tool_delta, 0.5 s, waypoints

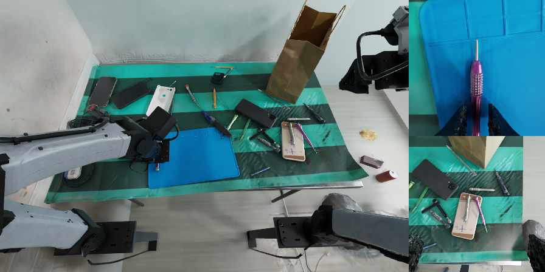R 359 301 298, -1 88 48, 100 -2 5, 94. L -149 592 243, -2 97 24, 100 1 3, 21. Camera 609, 1 88 48, 100 -1 0

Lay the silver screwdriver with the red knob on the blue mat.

R500500500 L516504466492513497501
